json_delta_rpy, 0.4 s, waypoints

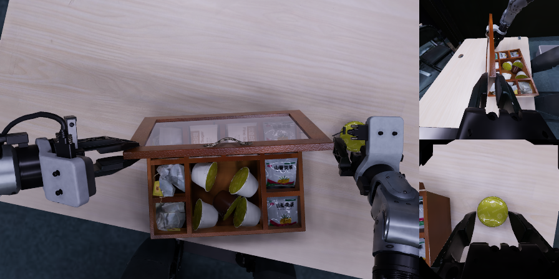R 344 -182 35, 49 14 -86, 21 -98 -4, 58. L 244 152 221, 34 -82 -46, -94 -25 -25, 11. Camera 279 60 738, 1 0 -100, 25 -97 0

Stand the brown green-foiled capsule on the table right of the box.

{"right": {"position": {"x": -3.6, "y": -4.6, "z": -2.7}, "rotation": {"roll": -0.7, "pitch": 1.0, "yaw": -0.5}, "grip": 1.00}, "left": {"position": {"x": -0.1, "y": 0.0, "z": 0.0}, "rotation": {"roll": 0.0, "pitch": -0.1, "yaw": 0.0}, "grip": 0.06}}
